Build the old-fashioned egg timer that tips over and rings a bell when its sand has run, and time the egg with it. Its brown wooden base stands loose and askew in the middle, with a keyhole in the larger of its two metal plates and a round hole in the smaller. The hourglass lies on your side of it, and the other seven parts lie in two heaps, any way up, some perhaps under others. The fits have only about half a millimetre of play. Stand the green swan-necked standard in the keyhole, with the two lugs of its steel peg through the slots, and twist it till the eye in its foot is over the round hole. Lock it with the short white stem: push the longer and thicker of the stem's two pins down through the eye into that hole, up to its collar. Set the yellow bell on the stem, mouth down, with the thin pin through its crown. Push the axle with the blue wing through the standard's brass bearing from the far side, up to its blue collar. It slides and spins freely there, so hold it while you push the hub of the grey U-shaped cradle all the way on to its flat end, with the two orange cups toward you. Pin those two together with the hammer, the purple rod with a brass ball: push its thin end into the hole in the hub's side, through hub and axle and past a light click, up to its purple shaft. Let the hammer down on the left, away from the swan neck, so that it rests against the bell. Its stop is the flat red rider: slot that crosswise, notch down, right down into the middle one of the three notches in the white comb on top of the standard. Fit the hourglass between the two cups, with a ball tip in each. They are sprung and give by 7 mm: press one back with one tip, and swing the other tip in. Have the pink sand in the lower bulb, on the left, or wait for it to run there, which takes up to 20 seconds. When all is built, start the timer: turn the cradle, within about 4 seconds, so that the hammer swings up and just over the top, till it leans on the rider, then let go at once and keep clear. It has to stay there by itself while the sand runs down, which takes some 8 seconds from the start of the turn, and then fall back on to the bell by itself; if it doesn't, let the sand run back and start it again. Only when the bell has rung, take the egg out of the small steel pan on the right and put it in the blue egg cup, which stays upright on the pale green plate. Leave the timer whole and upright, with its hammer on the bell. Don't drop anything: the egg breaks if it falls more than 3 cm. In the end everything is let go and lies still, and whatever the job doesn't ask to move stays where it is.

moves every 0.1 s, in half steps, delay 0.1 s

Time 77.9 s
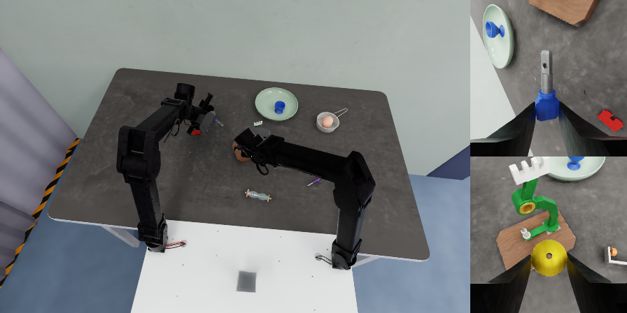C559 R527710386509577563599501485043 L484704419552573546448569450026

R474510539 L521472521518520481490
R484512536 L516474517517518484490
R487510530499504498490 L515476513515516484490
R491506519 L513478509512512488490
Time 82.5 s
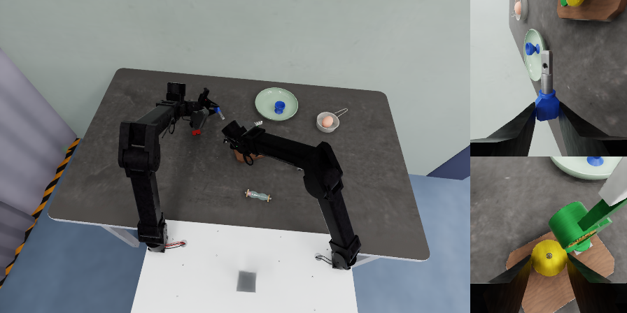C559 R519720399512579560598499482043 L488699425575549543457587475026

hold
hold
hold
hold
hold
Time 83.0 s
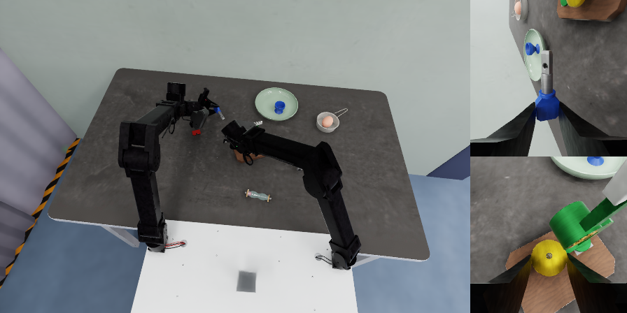C559 R519720399512579560598499481043 L488699425575549543457587475026

hold
hold
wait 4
R501502497497500499514
R501502497499500498514
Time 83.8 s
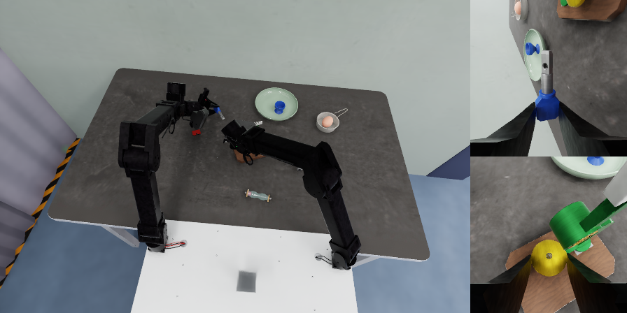C559 R519720399512579560598499482044 L488699425575549543457587475026

R502500499500500500511
R499492503
R499490503
R499490503
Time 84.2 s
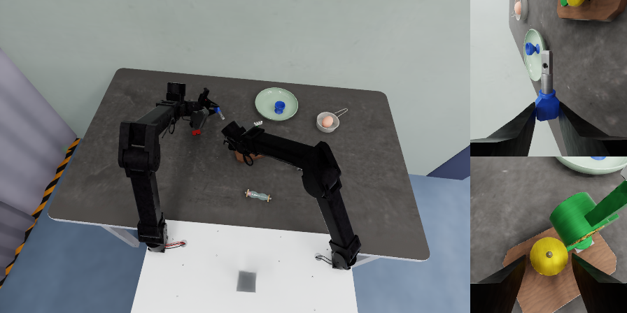C559 R519722398512580558598498482056 L488699425575549543457587475026

R501492502
R502480490 L530506499501506502490
R502466479503498501500 L559510499501512502490
R503466477 L567512498501514502490
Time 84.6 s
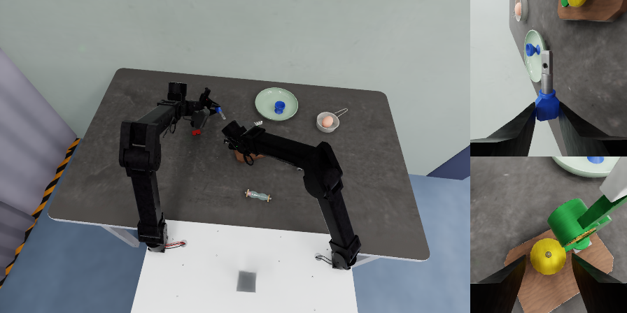C559 R519719398512579560598499482056 L492699425576549542457587476026

R519472474503496505500 L565512498501514502490
R536480468502492508500 L566514500503514503490
R534480478502492510500 L561512498503512503490
R537480481504488514514 L554512497503510503490
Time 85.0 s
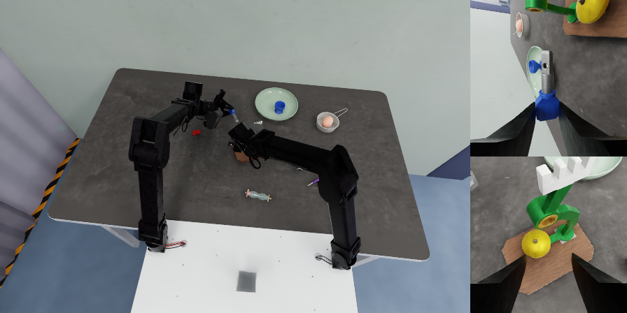C559 R524714392507579561599502485056 L505702424580549534455587481026

R550486475505484515514 L550508499503510503490
R560484477506482517508 L554510497503510503490
R557480480507480519500 L541510490501508502490
R555482477507480519500 L528508485
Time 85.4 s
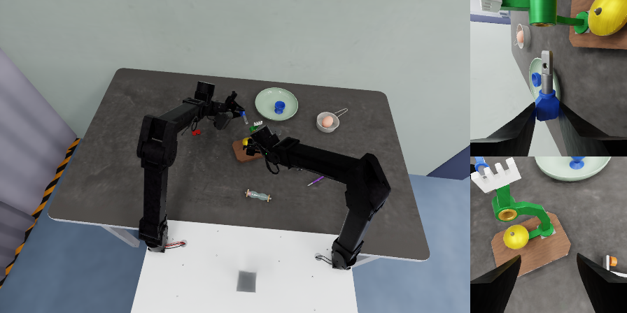C559 R535711387495577563599512493070 L515703423582549528453587485026

R555482477507478519500 L521504484501502502490
R531488486506484513500 L515502489
R533488485506484513500 L507496497
R545486477506482517500 L501494502
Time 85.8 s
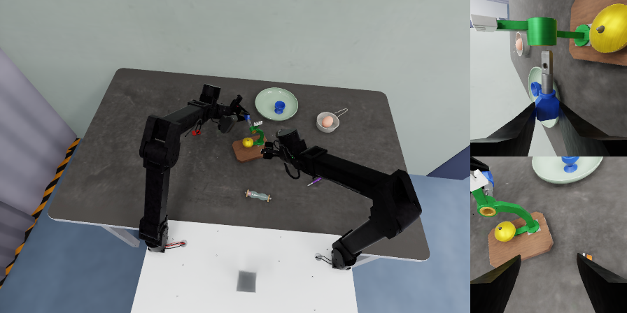C559 R546709382482574565598521503070 L519705421583550526452587486026

R558482478506482517500 L499496503
R533484485506484513500
R524488485505484511500
R524490485505486511500
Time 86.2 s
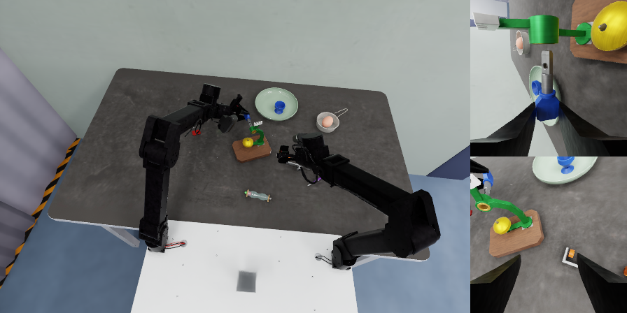C559 R556707379471571565595529511070 L519704421582550527452587486026

R525488488505488511500
R517488490504488509500
R512490492505488506500
R507492492503490505500
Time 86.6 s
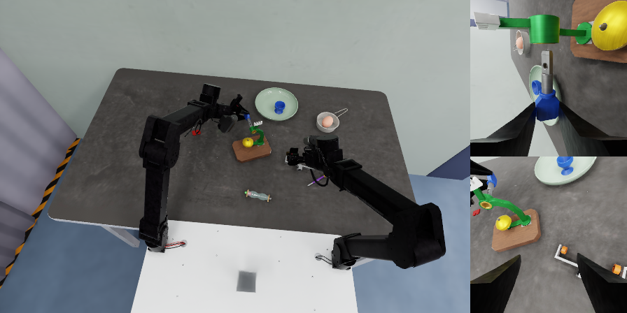C559 R561705376464568564593534516070 L519704421582550527452587486026

R507494492503492505500
R507494492503492505500
R507494492503492505500
R507492492503492505500
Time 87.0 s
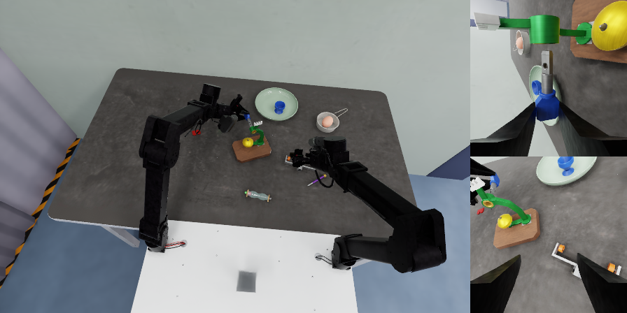C559 R564705375460566564591536519070 L519704421582550527452587486026

R503494492502494504500
R497496495502496504500
R495498498
R496496500
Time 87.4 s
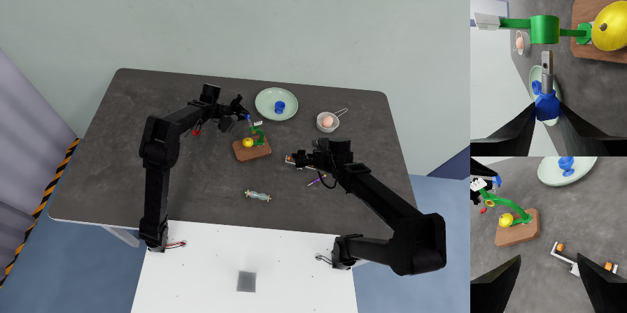C559 R565704374459565564591537521070 L519704421582550527452587486026

R496494500
R496494500
R496496500
hold
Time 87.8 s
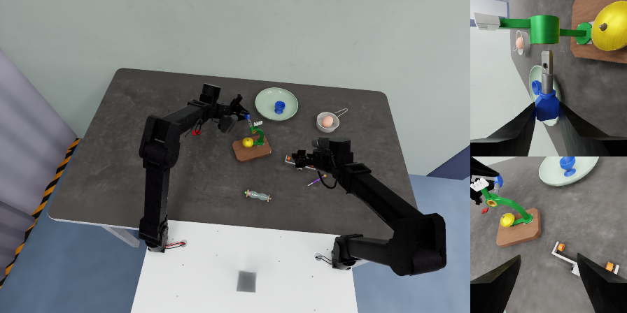C559 R565704374458565564590538522070 L519704421582550527452587486026

hold
hold
L501498497499498503490
L500496496
L500498496
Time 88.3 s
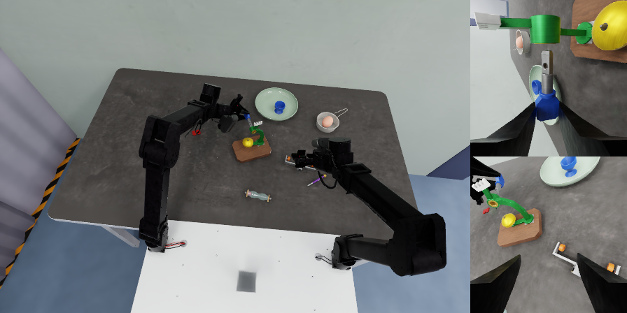C559 R565704374457564564590538522070 L519704421582550528452586486026

L498502496
L499504498
L499504498
hold
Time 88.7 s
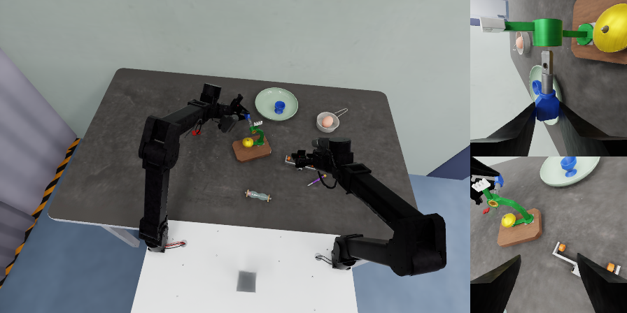C559 R565704374457564564590538522070 L519703421582551528451586486026

hold
L500502496
L502502495
L503500492
L503498492
L504498494
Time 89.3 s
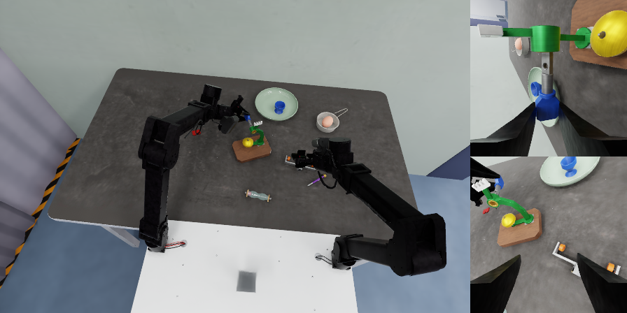C559 R565704374457564564590538522070 L519704419581551527451586485026

L502498495
hold
hold
hold
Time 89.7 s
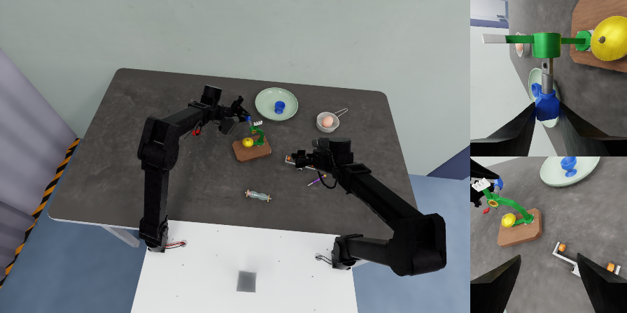C559 R565704374457564564590538522070 L519704418581551527451586485026

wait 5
L502500495499498503490
L504500489
L503502488500498504490
L503502488
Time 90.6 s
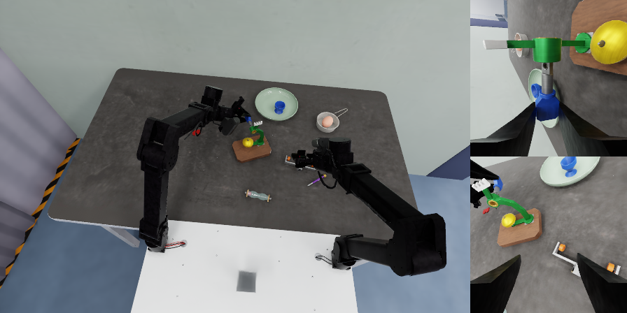C559 R565704374457564564590538522070 L520703417581552528450585485026

L503502488
L504502489
L504502489
L503502488
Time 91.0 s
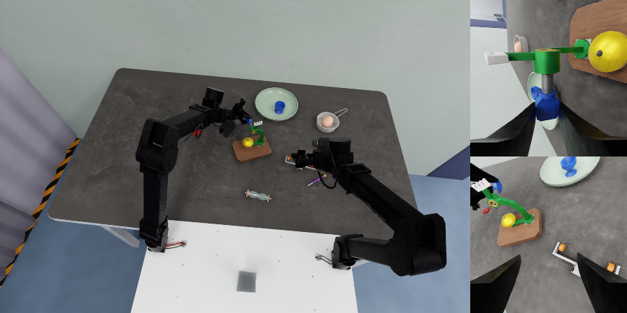C559 R565704374457564564590538522070 L520703415580553528449585485026

L504502489
L504502489
L507504486
L507504486
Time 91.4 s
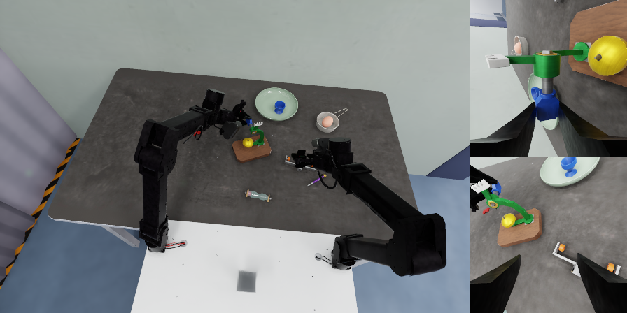C559 R565704374457564564590538522070 L520703413580553530449585485026

L509504481
L510506478
L508504483
L504504489
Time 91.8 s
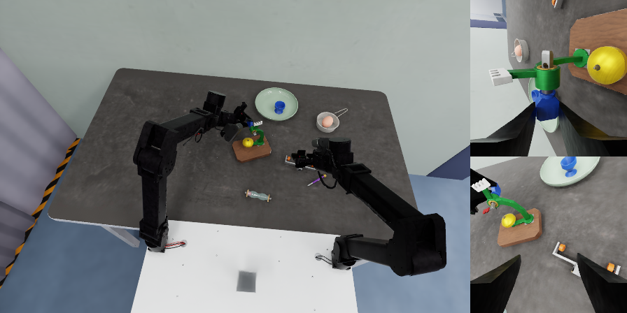C559 R565704374457564564590538522070 L521703411580553529449585485026

L505504491
L502504495
L503504497
L503504497
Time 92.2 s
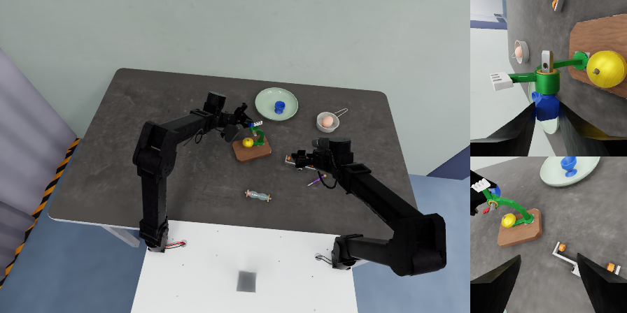C559 R565704374457564564590538522070 L522703410580552529450585485026

L501504497
L501504497
L503504497
L501504497
L501504497
hold
hold
L500500500
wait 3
R518512505485502496483
R535526510470506492483
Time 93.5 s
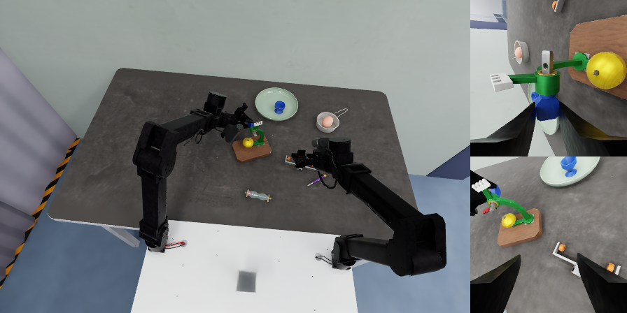C559 R565704375457565563590538522067 L522703410580553529449585485026

R544532510461510487491
R543534507459510488500
R544534504459510488500
R543532502458510486500
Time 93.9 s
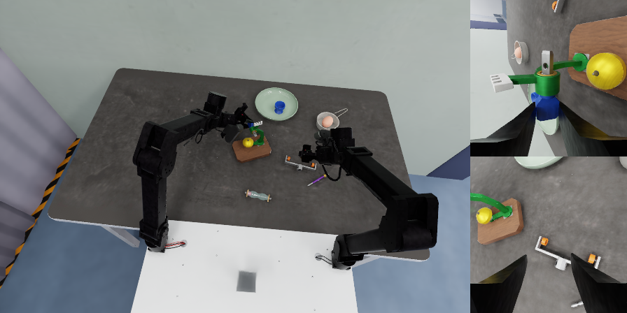C559 R572709377465580548593536508054 L522703410580553528449585485026

R538528502458508486500
R538526500457508487500
R536524497457510487500
R530522493459510488500
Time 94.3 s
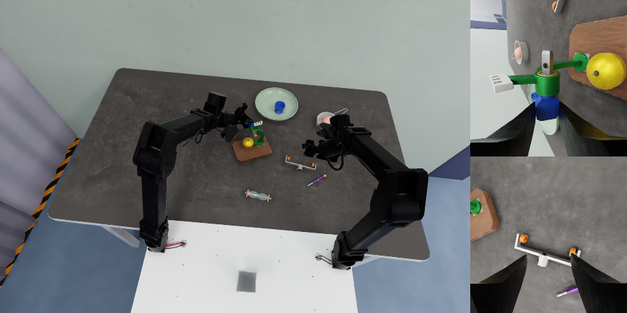C559 R579714380474592528596529495054 L522703410580553528449585485026

R520516491472508491500
R517512490472508493500
R517510494472508491500
R519512493472508491500
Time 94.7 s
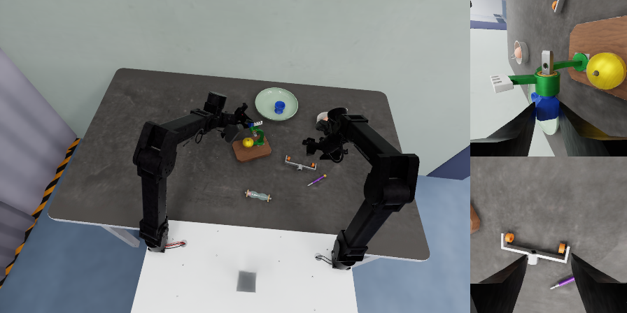C559 R582716380479597512597522487054 L522703410580553528449585485026

R519512489465510490500
R517510490459512488500
R516510486455512488500
R513508481454512486500
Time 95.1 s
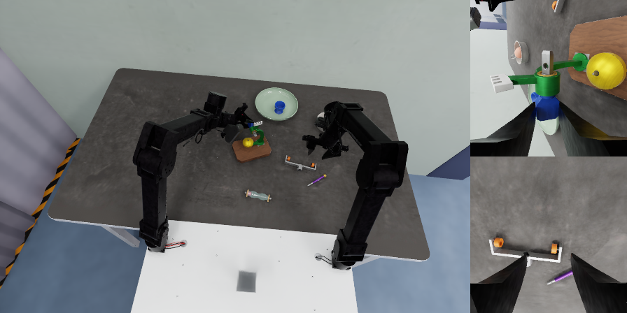C559 R585718382485599493597513479054 L522703410580553528449585485026

R509504481467508491500
R507500481482504495500
R505498487492502497500
R504500489494502496500
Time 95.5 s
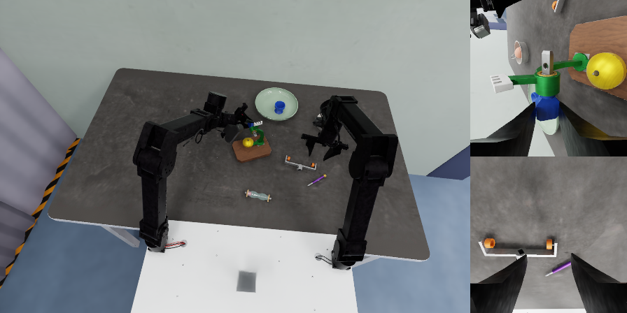C559 R585719380488597479597506474054 L522703410580553528449585485026

R505500491495502498500
R505500491495502498500
R504500494
R503500497
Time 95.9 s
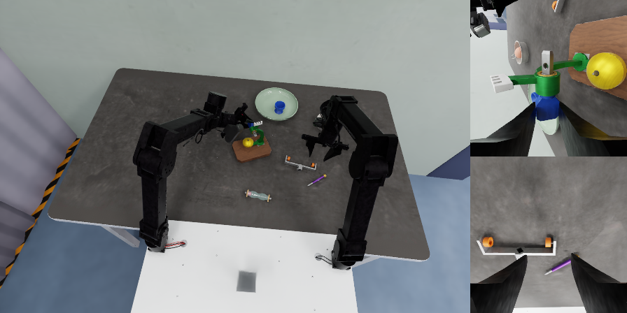C559 R586718380489597478596505474054 L522703410580553528449585485026

hold
hold
hold
R499514498500500500479
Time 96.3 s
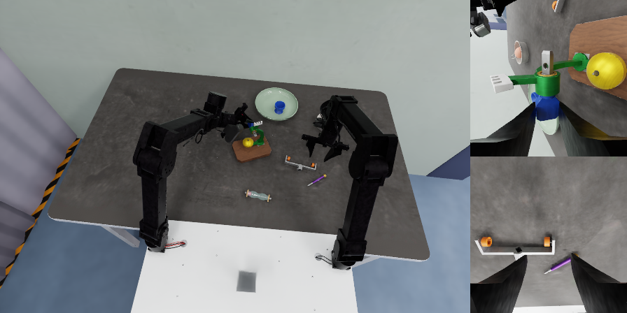C559 R586718379489597477596504474054 L522703410580553528449585485026

R498528496500500500479
R498536496499500498489
R497534499
R497526497
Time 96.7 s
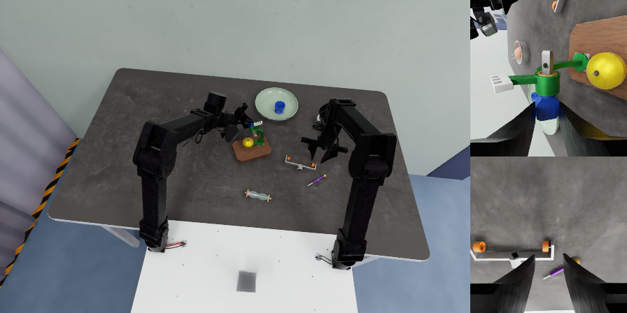C559 R586723379490597477596504473034 L522703410580553528449585485026

R497522497
R497520497
R495518498
R497518497
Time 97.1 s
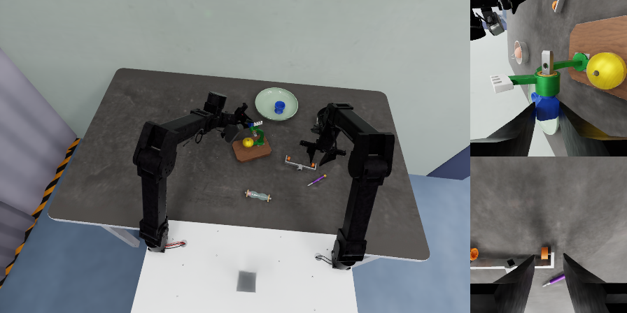C559 R586727378490597477596504473034 L522703410580553528449585485026

R497516497
R497514497
R497512497
R497508499498498501466
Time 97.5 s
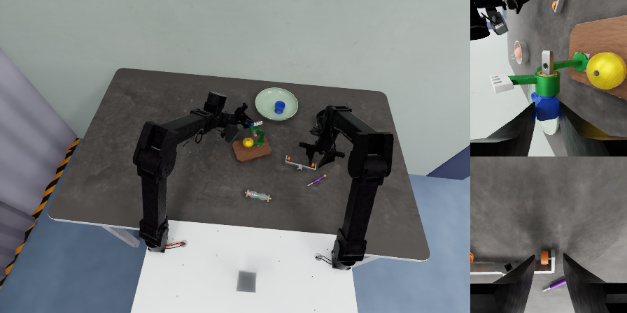C559 R586729378490597477596504473034 L522703410580553528449585485026

R497506499498498501466
R497502499501498502481
R497500499501498502487
R497502499501498502487
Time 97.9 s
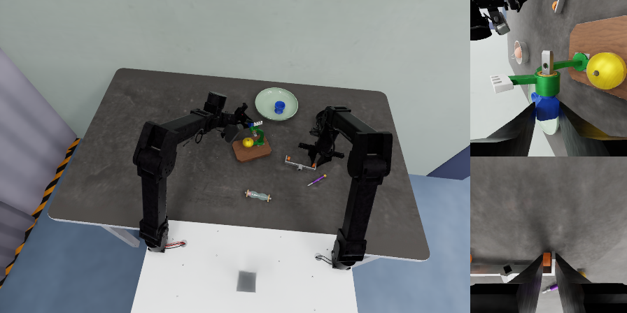C559 R585730377490597476596503473014 L522703410580553528449585485026

R497502499500498500487
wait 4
R500476500 L500500500505500487490
R500450500 L501500497509500476490
R497438499503498503490 L501498497508498470490
R497440497507496506490 L502500499508498470490
R497462497504496505490 L502500499504500480490
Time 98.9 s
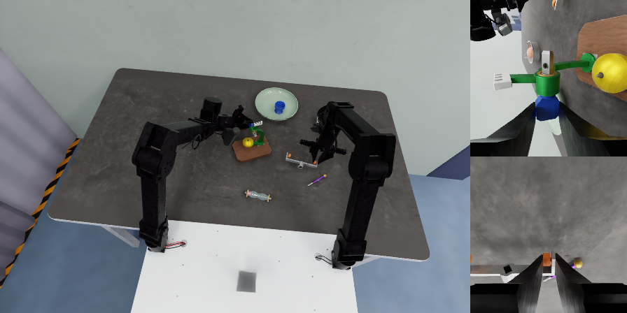C559 R585723378490597478597504475014 L522703410587538531463592490026

R489472501509490509490 L502500499503500479490
R483476501514484516490 L502500499506500475490
R484480503513488514490 L502500499504500480490
R485486505515486513490 L502500499500498491490
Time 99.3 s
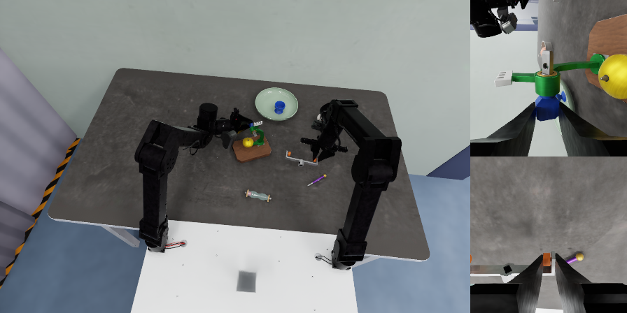C559 R583718377486597483598511482014 L522703410592524532477597495026

R484488503516486515490
R483486506518484516490
R482486508518484516490
R484486508517484514490
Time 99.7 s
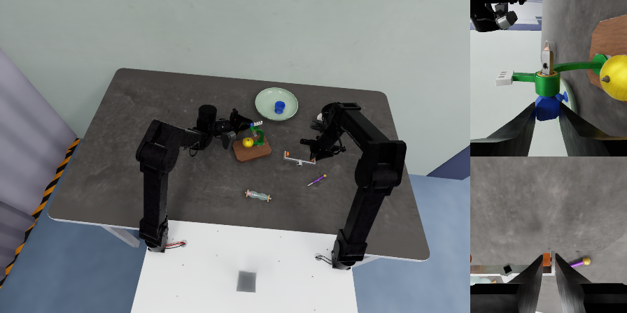C559 R580717377479597490598520493014 L522703410592522533479598495026

R483486506517484514490
R487486506514488511490
R492490506510494507490
R498492505504498505490
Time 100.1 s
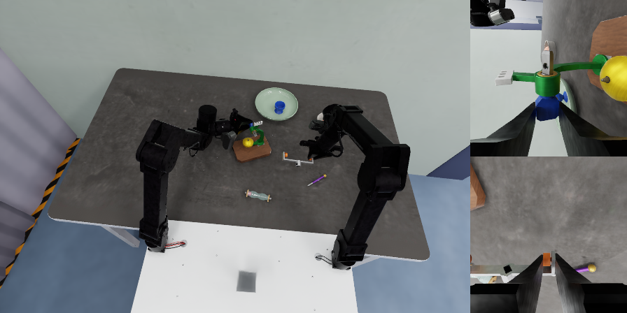C559 R578716377474596495596527503014 L522703410592522533479598494026

R500492504
R497492503
R498492505
R499494503
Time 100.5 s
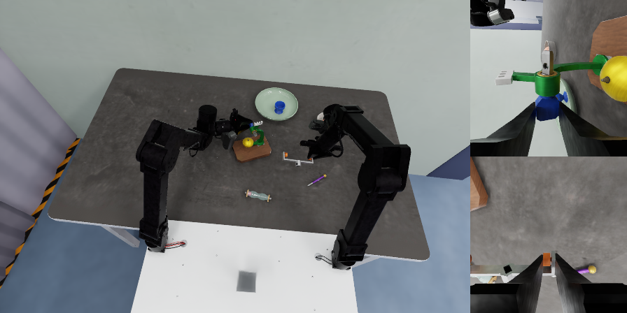C559 R578716378473596496596528504014 L522703410592521533479598494026

R501496502
hold
hold
R489494501512490508490
R481490502522480514490
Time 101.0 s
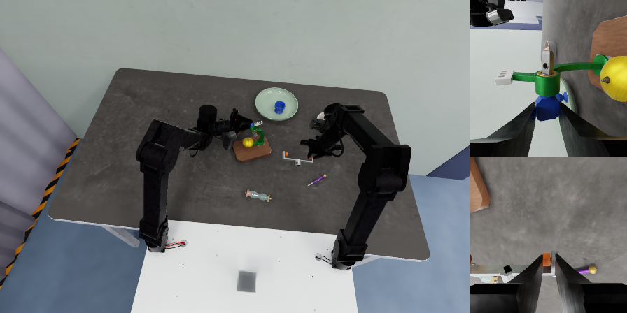C559 R578715378471596497596529505014 L522703410592521533479598494026

R474488505528474518490
R475490507530474517490
R474490505531472514490
R475488507531472514490
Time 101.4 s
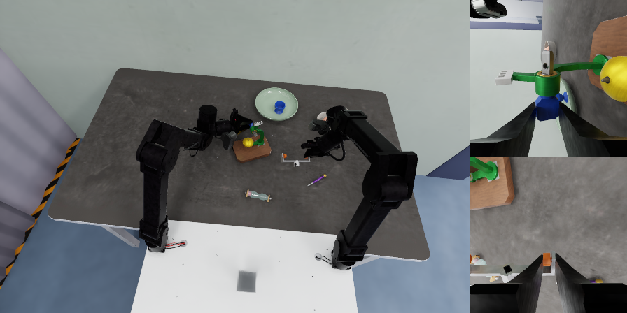C559 R573712378461592508590536524014 L522703410592522533479598494026

R475488507531472514490
R472490506532472516490
R474488505533472514490
R475486507535472513490
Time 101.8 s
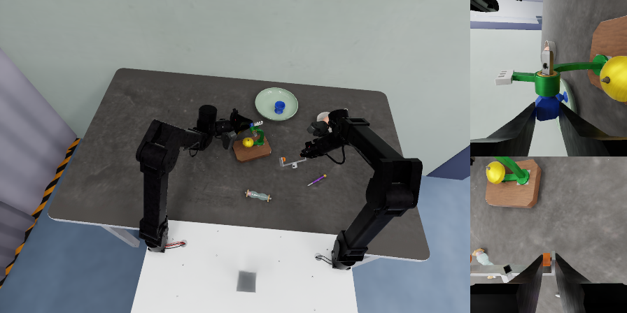C559 R569710378451585517581537546014 L522703410592522533479598494026

R475486507535472513490
R472488506535472513490
R474488505536472512490
R474486505536472512490
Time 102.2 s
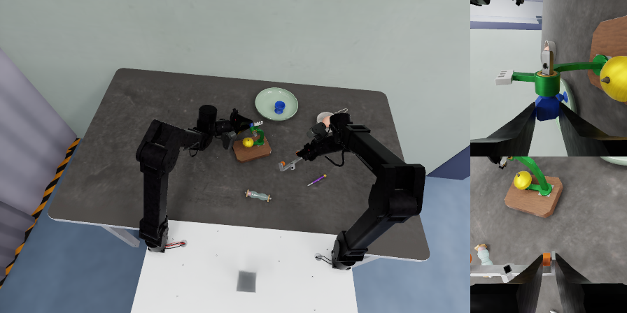C559 R565708379441577524568532566014 L522703410592522533479598494026

R472484506536472512490
R472484506535472510490
R473484504537472509490
R472484502537474509490
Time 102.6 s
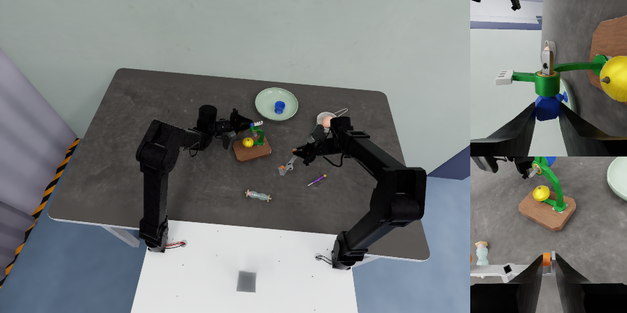C559 R560706379432567529554520582014 L522703410592522533479598494026

R472484502538474511490
R473484504538474511490
R473484504539474508490
R472484502539474508490
